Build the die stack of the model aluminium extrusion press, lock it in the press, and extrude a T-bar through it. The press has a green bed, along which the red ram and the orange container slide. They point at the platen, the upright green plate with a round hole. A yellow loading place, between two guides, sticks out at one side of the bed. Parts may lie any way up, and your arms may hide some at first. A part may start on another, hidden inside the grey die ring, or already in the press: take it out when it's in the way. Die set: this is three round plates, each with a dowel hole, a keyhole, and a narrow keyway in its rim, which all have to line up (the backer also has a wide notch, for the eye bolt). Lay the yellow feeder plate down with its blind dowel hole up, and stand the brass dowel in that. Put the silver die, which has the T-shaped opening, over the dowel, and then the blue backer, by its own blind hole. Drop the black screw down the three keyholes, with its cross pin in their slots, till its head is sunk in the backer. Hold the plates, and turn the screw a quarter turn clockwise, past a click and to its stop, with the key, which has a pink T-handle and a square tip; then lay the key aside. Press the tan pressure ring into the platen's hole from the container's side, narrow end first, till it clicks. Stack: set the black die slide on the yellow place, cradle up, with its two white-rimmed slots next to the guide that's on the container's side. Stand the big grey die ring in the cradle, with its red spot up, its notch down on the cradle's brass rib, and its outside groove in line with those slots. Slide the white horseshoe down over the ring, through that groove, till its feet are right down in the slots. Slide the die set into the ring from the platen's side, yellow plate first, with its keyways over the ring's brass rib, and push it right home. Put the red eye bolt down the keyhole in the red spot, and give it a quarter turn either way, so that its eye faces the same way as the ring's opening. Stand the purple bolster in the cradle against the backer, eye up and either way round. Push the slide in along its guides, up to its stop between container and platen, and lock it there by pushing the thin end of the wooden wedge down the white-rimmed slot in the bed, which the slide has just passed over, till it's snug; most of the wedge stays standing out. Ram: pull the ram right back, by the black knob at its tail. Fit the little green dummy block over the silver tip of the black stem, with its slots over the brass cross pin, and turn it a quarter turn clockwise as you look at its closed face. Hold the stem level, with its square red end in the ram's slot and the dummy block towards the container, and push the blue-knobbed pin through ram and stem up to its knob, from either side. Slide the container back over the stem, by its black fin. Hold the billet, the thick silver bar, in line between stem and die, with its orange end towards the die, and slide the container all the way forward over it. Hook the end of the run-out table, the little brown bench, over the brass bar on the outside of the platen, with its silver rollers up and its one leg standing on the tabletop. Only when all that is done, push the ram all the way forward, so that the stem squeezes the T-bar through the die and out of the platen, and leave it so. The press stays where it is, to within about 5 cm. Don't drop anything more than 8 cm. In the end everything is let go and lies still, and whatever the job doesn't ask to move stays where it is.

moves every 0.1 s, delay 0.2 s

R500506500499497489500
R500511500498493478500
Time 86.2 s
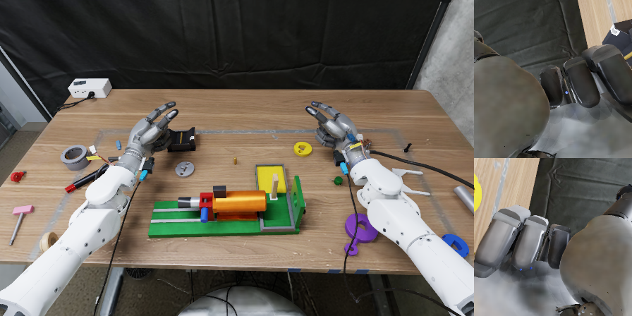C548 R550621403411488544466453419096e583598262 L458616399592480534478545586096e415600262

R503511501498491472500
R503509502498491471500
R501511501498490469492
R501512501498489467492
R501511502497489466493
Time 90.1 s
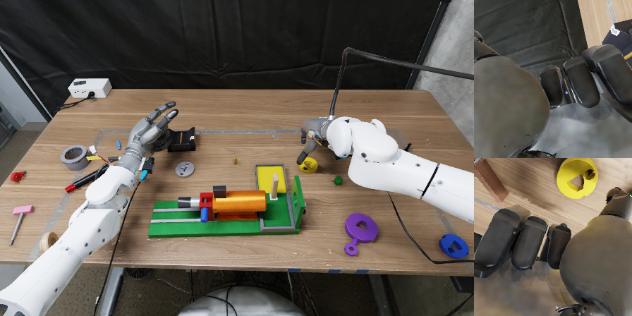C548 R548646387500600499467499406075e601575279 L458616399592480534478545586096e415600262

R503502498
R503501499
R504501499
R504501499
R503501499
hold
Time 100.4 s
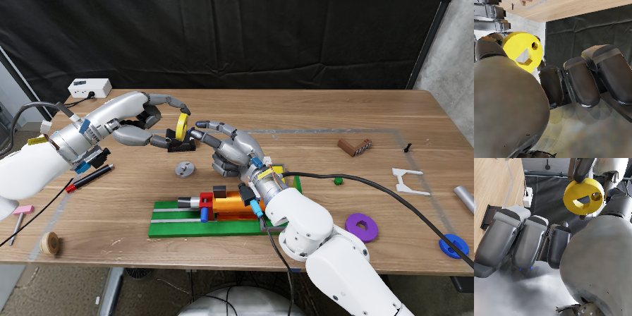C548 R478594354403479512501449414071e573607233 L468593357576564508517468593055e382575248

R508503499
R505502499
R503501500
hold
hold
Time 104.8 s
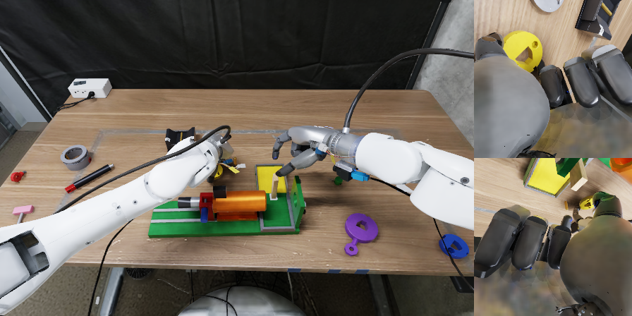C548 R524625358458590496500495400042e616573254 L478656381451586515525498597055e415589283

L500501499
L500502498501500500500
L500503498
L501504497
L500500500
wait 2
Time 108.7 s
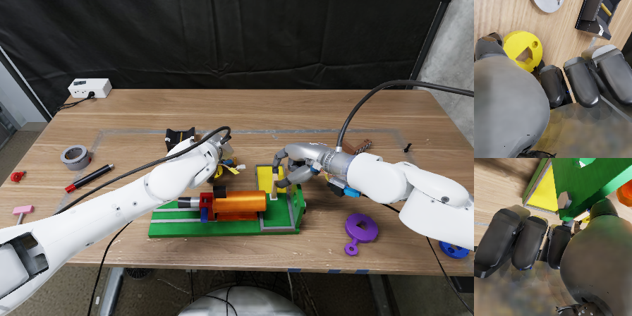C548 R523638357458591495501495400020e613577253 L478656380451586515525497597055e415589282

R498500500
R498500500
R498500500
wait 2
R498493500 L500500500500500500522
R498486500 L500500500500500500522
R501473501502500501500 L500501499500500500511
R504467503504499501500 L501502498
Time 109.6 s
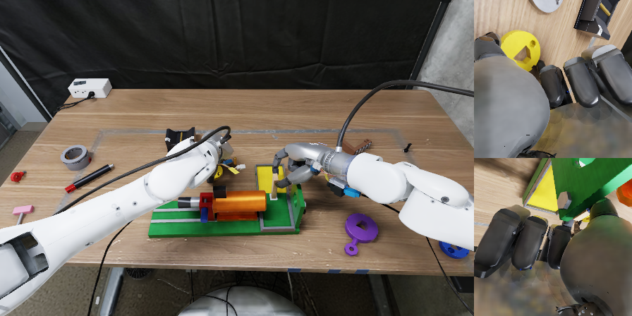C548 R523637357458591495500495400020e614576253 L478656381451586516525497597065e415589282

R518468507513499501500 L503494497
R530473509520498501500 L506486496
R546488501525499499500 L513477502499501496495
R556499496529500497500 L517471508499502493495
R561512488526501492500e510483467 L525471519497503484473
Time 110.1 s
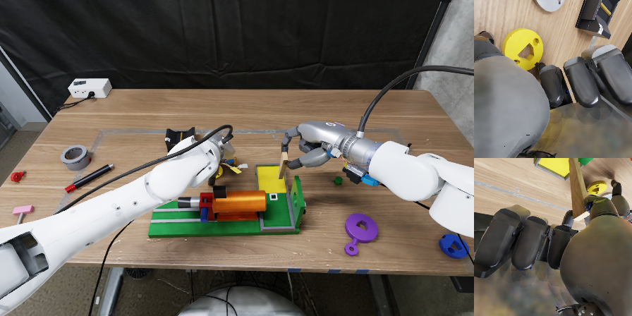C548 R530620361455588517502520402020e619569248 L480654378452587513525499597072e415589283

R563519484522502489500e505491469 L535476526494505476474
R561522483516504484500 L531478531494504475476
R560525482511506478500 L527480530494504477485
R553523481505504472500 L514487520497502487495
R547524479499503468500e505468487 L501491512501499497500
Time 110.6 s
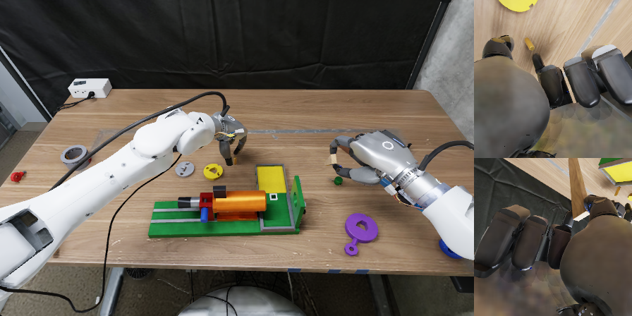C548 R559622357473579556508559420020e624559235 L496645385485599504534501594028e417586288

R538525479494502468500e502483479 L499495505
R539525479492503469500 L500496503
R536523480490502470500 L500496503
R532522481489500471500e500499487 L500496503
R527522482489498473500e500502493 L500496503
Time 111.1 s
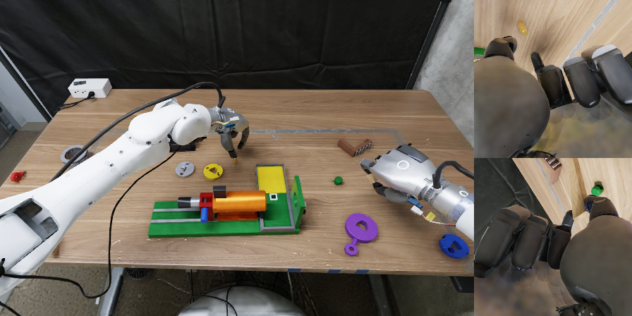C548 R582632350523582553536543417020e626547230 L498644388491600502534501594025e419584290

R526521485489498475500 L500497502
R520520488491497478500 L500498502
R514523486491496481500
R507517489494497490500e500503507
R502506497498499497500e500505500
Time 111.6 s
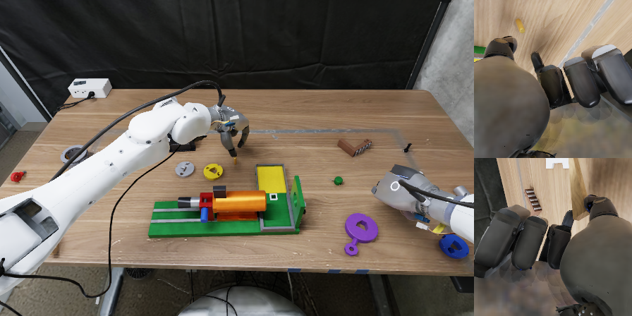C548 R595644341557572539551506414020e626545230 L498643389492600503534500594025e419584290

R501498503
R501498502
hold
hold
hold
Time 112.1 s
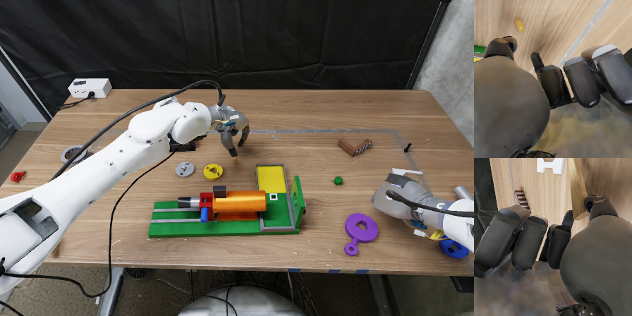C548 R596647339561570538552500415020e626545232 L498642389492600504534499594025e419584291

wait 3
R499506501
R498513501
R498511500
R498507501
R498507502e498517494
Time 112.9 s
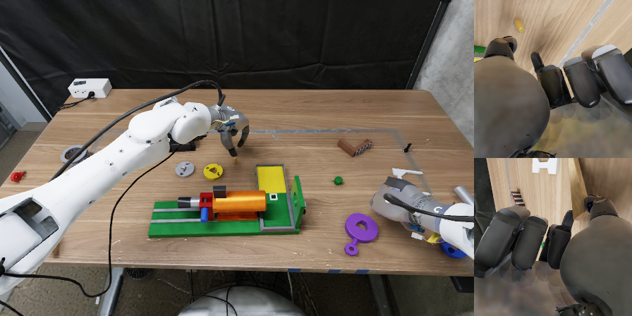C548 R596650338561570537552500414020e626547233 L498643389492600503534500594025e419584291

R497509500e498522489
R498507500
R499506499
R499508497e496519488
R499510496e494524485
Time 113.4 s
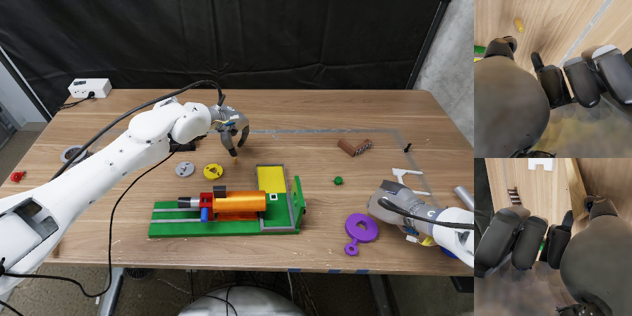C548 R595653339561570538552501415020e625553230 L498643389492600503534500594025e419584291

R499511496
R500508496
R501506496e498506496
R501504496e498505496
R501504497
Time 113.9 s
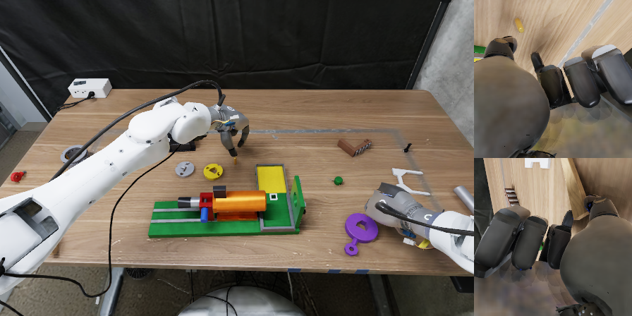C548 R595655339561569538553501415020e624559227 L498643389492600503534500594025e419584291

R501504497
R501504497
R501504497
R500503497
R500502498
R500501498
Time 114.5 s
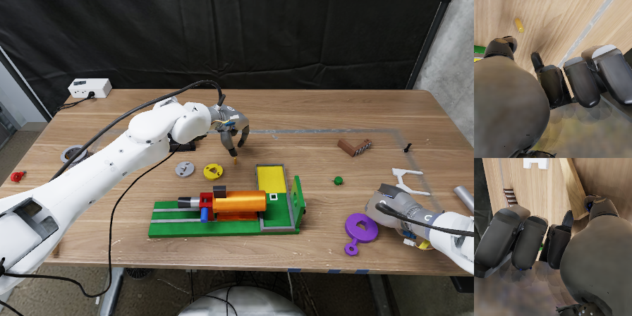C548 R595656339561570538552501415020e623560226 L498643389492600503534500594025e419584291

hold
hold
hold
R500501501
R499502501
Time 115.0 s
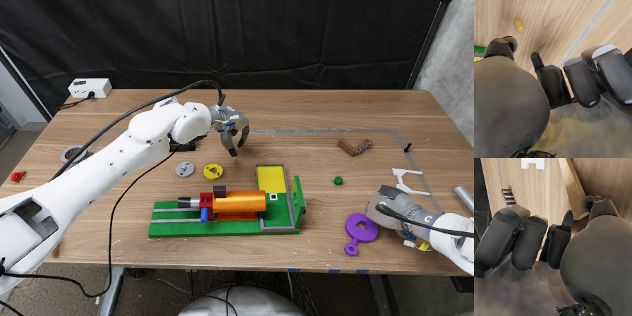C548 R595656338561570537552500415020e623561226 L498643389492600503534500594025e419584291

R500502501e495513492
R500502501e494515490
R500501502
R500501502
R500501502
R500500500
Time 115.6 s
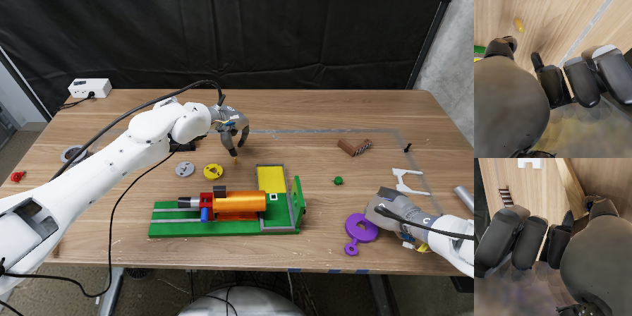C548 R595658338561570537552500415020e622564223 L498643389492600503534500594025e419584291

R500500500
R500499500
hold
R500499500500500500521 L510500489498503497500
R500499501500500500521 L520500477497506494500
R500499501500500500511 L518501478498506495500
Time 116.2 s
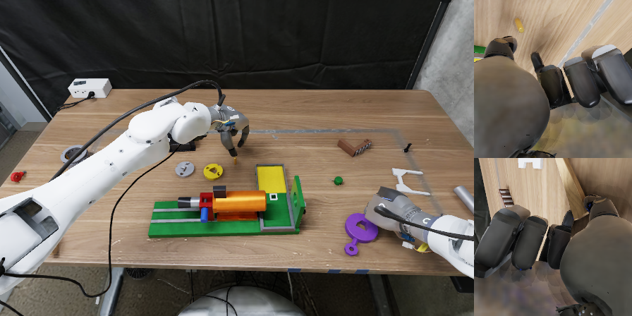C548 R595658338561570537552500415022e621565223 L498642388493600503534500594025e419584290

Re497507496 L516503478498505496500
Re496508495 L519502475497506495500
L519502476497506495500
R498497498 L516502479498505496500
R496494498 L514502481498504496500
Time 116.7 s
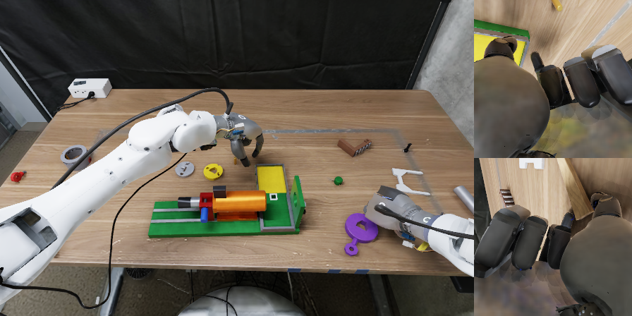C548 R595657338561570537552500414035e621566222 L509642377502600499544500590025e418586288

R495493498 L513502482498504496500
R496492500 L510502486498503497500
R497489501 L505501492
R496487502e499500495 L502500497
R496487502e499501495 L501500498
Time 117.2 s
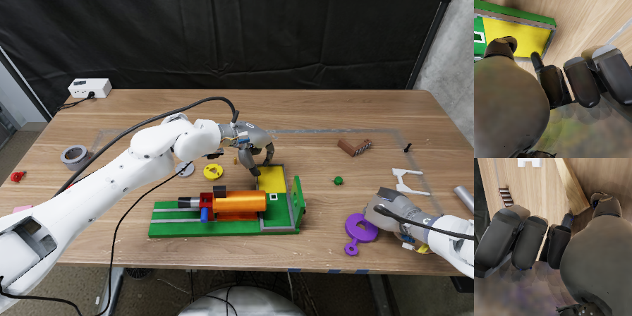C548 R593656336561571536551499414036e621566221 L514643370508600495549500587025e418588286

R497488503 L501500498
R497489502 L501500498
R497489502
R496489502
R498492503
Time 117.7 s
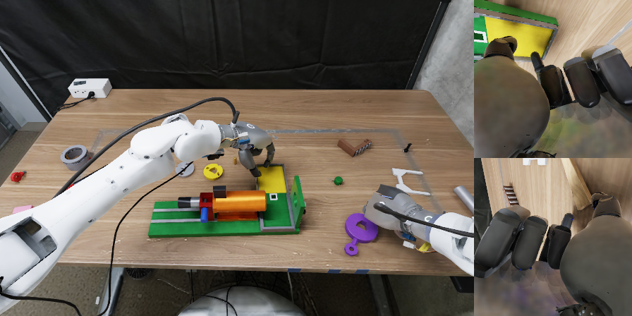C548 R592652335561571536552499414036e621565219 L515643369508600495550500587025e418588286

R499494503
R500496503
R500496504
R500495504
R500495504
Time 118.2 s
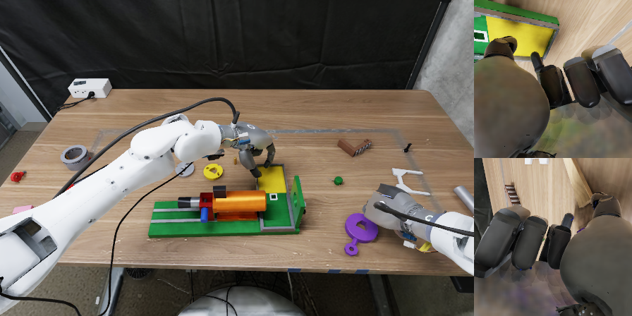C548 R591651335561571536552499414036e621565219 L515643369508600495550500587025e418588285

R499496503
R499498502
R500499502
hold
hold
hold
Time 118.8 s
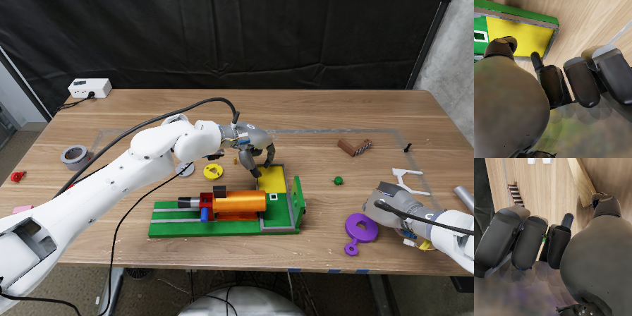C548 R591650336561570537552500414036e621565219 L515643369508600495550500587025e418588286

hold
L490500512502497503500
L480499523503495506500
L482498522502495505500
L482498523502495505500
L481500523502494505500
L483499522502495504500
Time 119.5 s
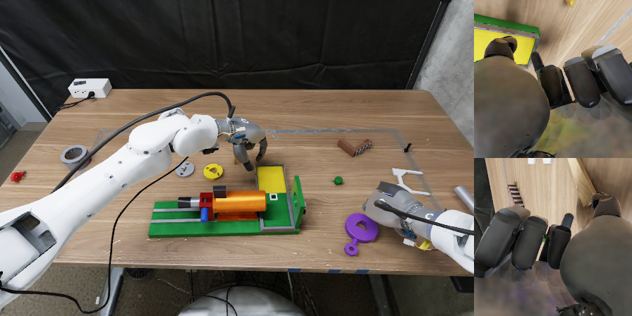C548 R591650336561570537552500414036e621565219 L509643376502600498545500589025e418587287

L489499514502497503500
L491499512502497503500
L492499511501497503500
L493499510501498502500
L495499508501498502500
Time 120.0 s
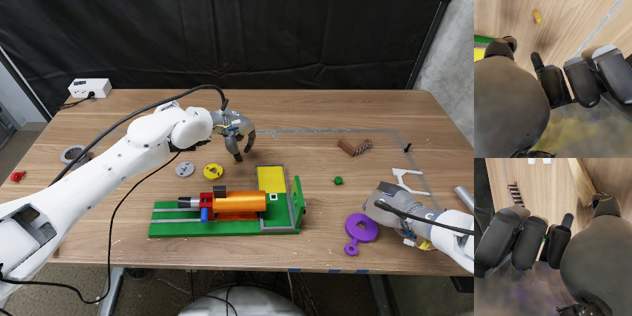C548 R591650336561570537552500414036e621565219 L502643384496600502538500592025e418585289

L495500507
L496500506500499501500
L496500507501499501500
L497499507501498501500
L498500505
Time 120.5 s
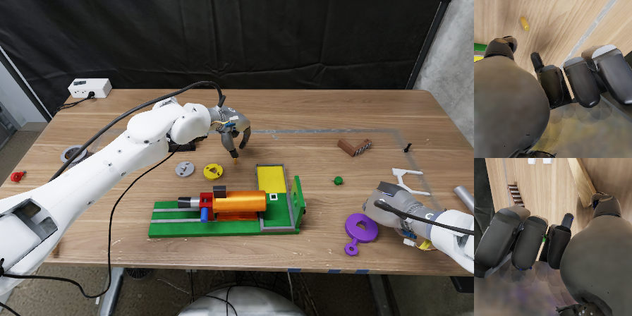C548 R591650336561570537552500414036e621565219 L499643388493600503536500593025e418584290

L500500502
hold
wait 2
L500509501
L500517501
L499519499
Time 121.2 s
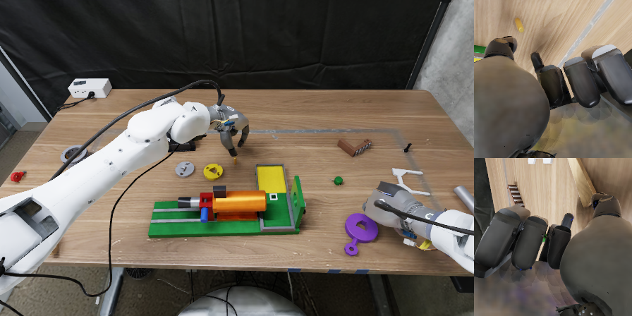C548 R591650336561570537552500414036e621565219 L498643389492600503534499594025e419584291

L500517498
L500514499
L500512499
L500510499
L500506499
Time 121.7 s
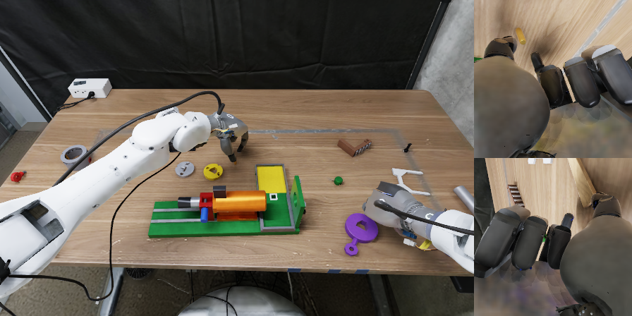C548 R591650336561570537552500414036e621565219 L497650390492600504534499594025e420585290

L501506499
L501508499
L500509499
L500508499
L500505499500500501476
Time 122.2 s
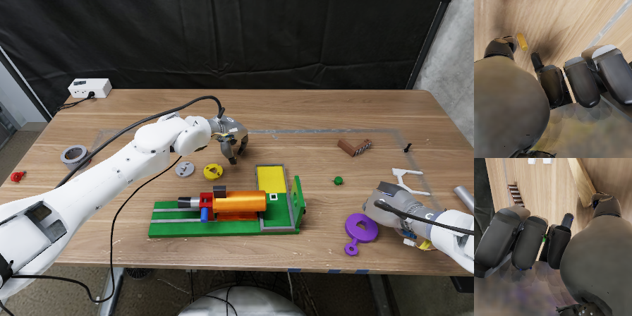C548 R591650336561570537552500414036e621565219 L497653390492600504534499594025e421585290

L501502499500500501476
hold
L501501498
L501501498
hold
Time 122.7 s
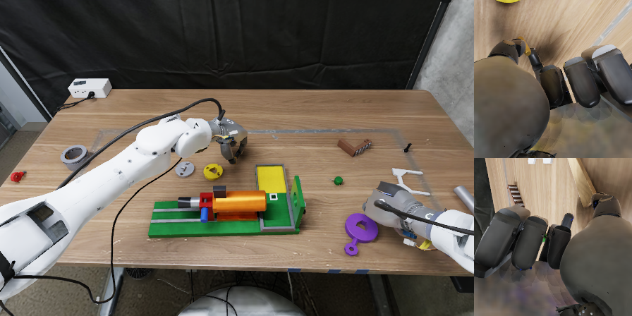C548 R591650336561570537552500414036e621565218 L497654390492600504534499594006e422586290

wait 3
R507499497502509505500 L500495499
R513498494503519509500 L500489500
R517499489504525513508 L496481501
R516499489504525514508 L491475502501498500496
R519500488504528515510 L475482497502491502496
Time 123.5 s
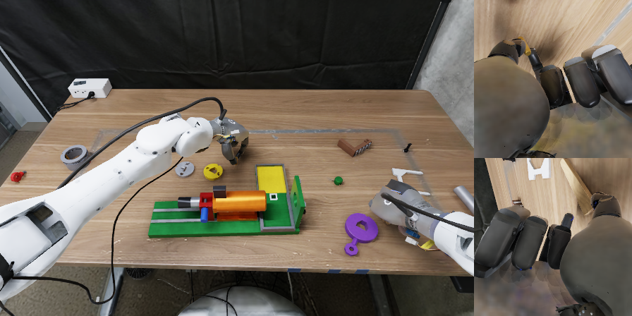C548 R595649335561574529537507407038e618568214 L498652389491600503535501594006e421586289

R520499488505530515507 L461492491502486503496
R520498489506530516509 L455500485502485503496
R518498489506530517507 L455501485502485503496
R519498489506530517509 L471507490501490502496
R519497490506530516507 L485513494500495500496
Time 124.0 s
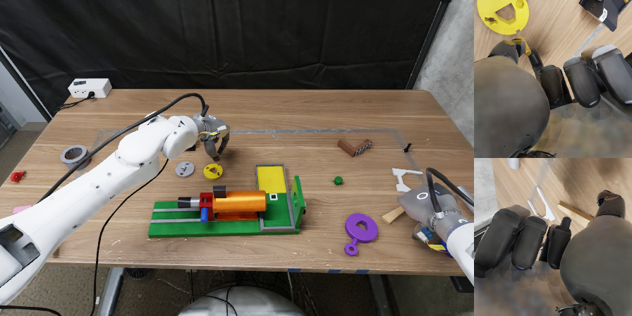C548 R606648330550586508485518403052e606580203 L482646386486599504516498599006e413588282

R519497491506530516509 L495508498
R517497492506530516507 L495503500
R516497493506529516508 L497499502
R516497494506527515506 L497499502
R516496495506525514505 L497499502
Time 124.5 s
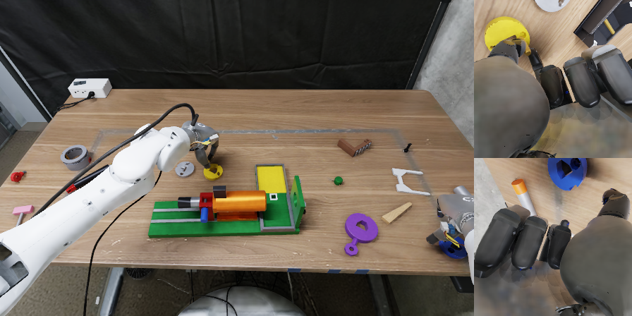C548 R616647324527596497434516427065e591592201 L477650383485599503510498600006e410590277

R516496495505524513500 L498498502
R515497495505522512500 L498499502
R514497496505521511500
R508498498503513506500
R502499501501504503500
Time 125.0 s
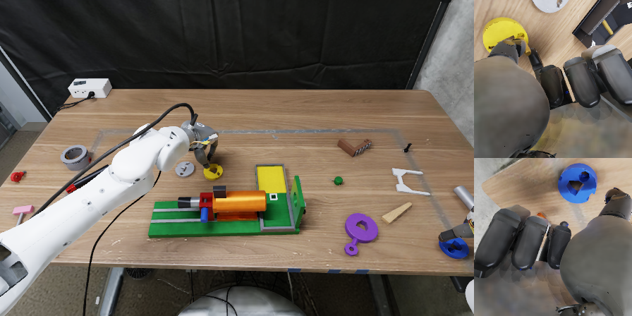C548 R625646320504600498408503462070e581600207 L476650384485599503509498600006e410590277

R498501500
hold
hold
hold
L500502500501499501496
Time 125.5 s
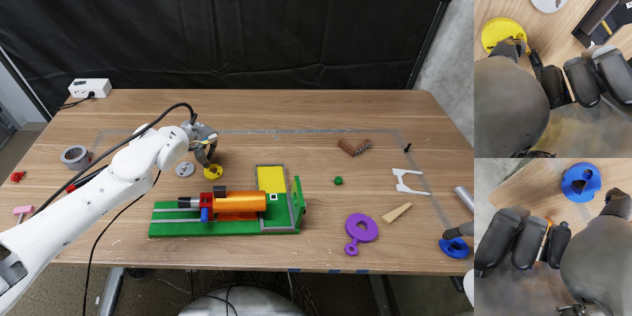C548 R626645320500600500405500468070e579601210 L476650384485599503509498600006e410590277

L500504500502498501496
L503504498
L504503496
L503501498
L503500499
L503500499
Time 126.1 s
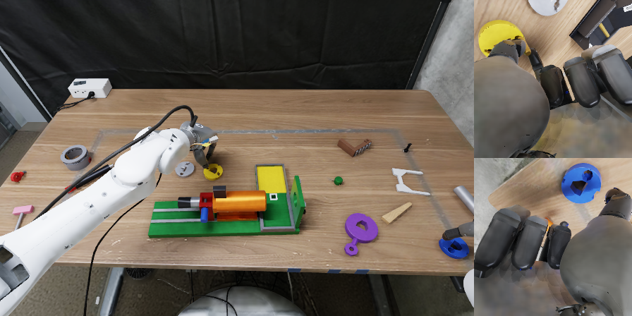C548 R626646320500600500405500469070e579601210 L475651384484599505507496600006e411591277

hold
hold
L500503500
L500505500
L499506499
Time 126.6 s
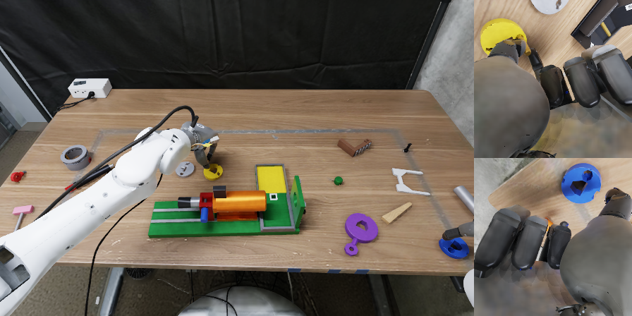C548 R626646320500600500405500468070e579601210 L476651384484599505507496600006e411591277

L499505499
L499506500
L500507500
L500507500
L500505500
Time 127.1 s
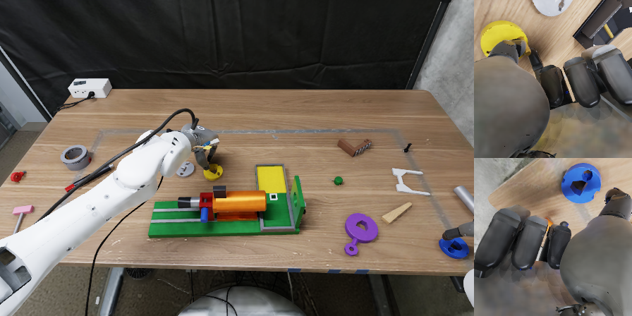C548 R626646320500600500405500468070e579601210 L476653384485599505507496600006e411591276

L499505499
L500500500
L500500500500500500496
hold
hold
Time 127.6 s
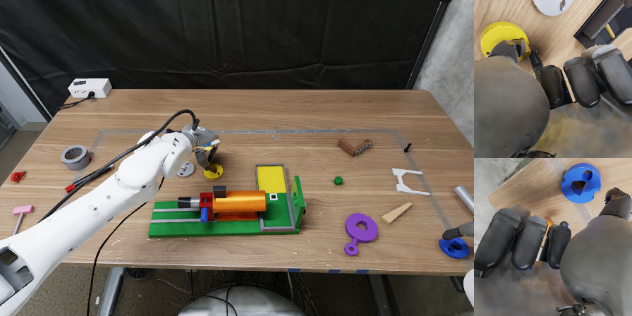C548 R626646320500600500405500468070e579601210 L477653384485599505507496600006e412592276

hold
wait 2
L499502499499501500496
L499504499
L497505499499500501496
L497505499
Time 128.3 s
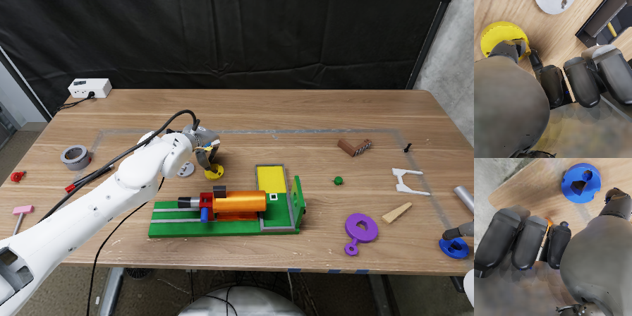C548 R626646320500600500405500468070e579601210 L477653384485599505508496600006e412592276

L497504499
L498503499
L498503499
L498503499
L498503499
L498503499
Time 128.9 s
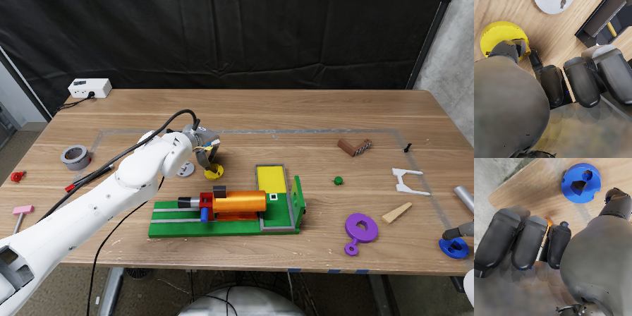C548 R626646320500600500405500468070e579601210 L477653385485599505508496600006e412591277

L498503499
L500500500
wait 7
L500498500
L500495499
L500495499
L499495500
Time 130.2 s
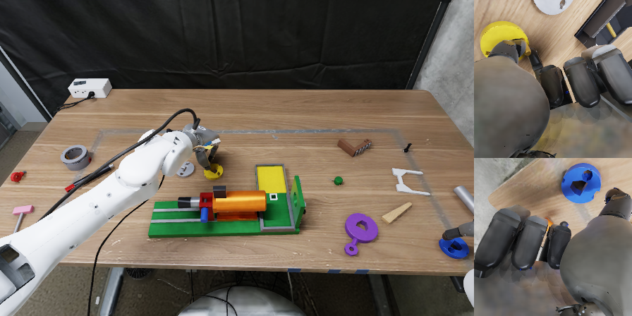C548 R626646320500600500405500468070e579601210 L477653384484599504508497600006e412591277

L499497501
L499499501
L499498502
L499498502
L499498502
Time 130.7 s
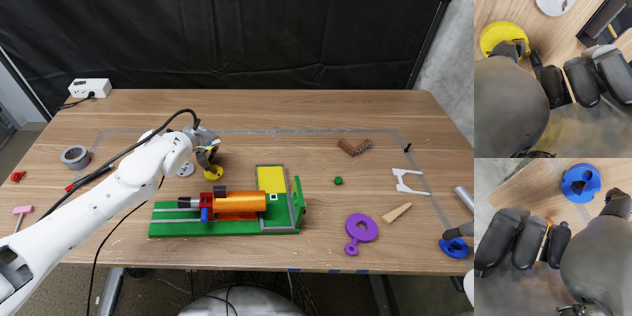C548 R626646320500600500405500468070e579601210 L477653383484599504508497600006e412591277

L499497502
L499497502
L499498502
L500498501
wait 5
L500500500501503500497
L500501499501505500497
L498502499500503501497
L498502499500502501497
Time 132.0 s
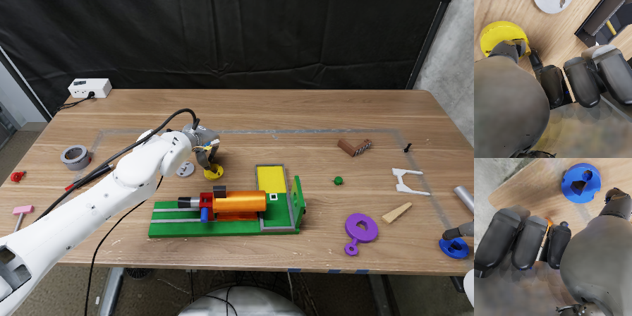C548 R626646320500600500405500468070e579601210 L477652384485599506511496599006e411591277

L499502500
L500503500
L500503500
hold
hold
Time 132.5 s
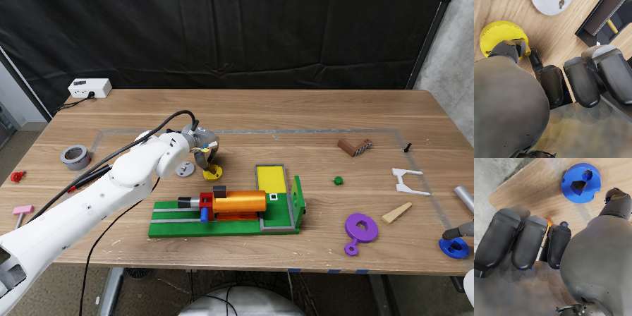C548 R626646320500600500405500468070e579601210 L476653384484598507513496599006e410590277

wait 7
L501501499499500500522
L501501499499500500522
L500501499500500500513
L500498502
L499498501
L499498501
